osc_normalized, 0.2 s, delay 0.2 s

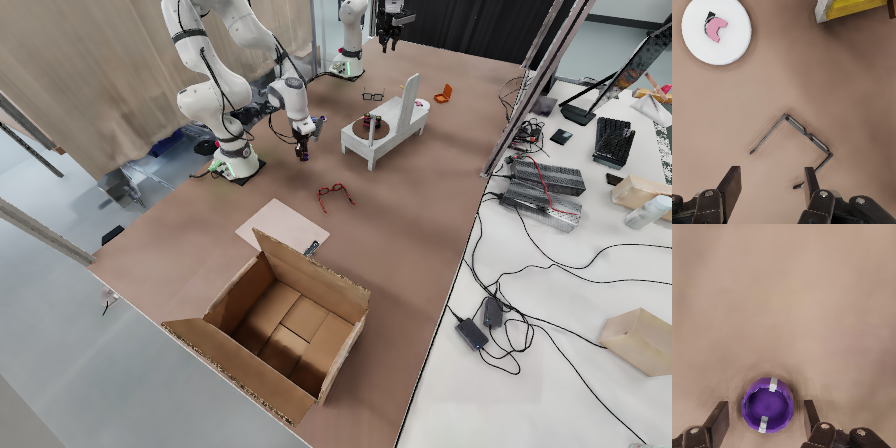R 195 -321 19, -2 1 -100, 35 -94 -1, 62. L 308 337 270, -1 0 -100, -48 -88 0, 52. Camera 853 -1111 864, -31 50 -81, 86 51 -2

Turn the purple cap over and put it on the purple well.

[-0.003, 0.001, 0.002, 0.000, 0.000, 0.000, -0.41, 0.000, 0.000, 0.000, 0.000, 0.000, 0.000, -0.17]
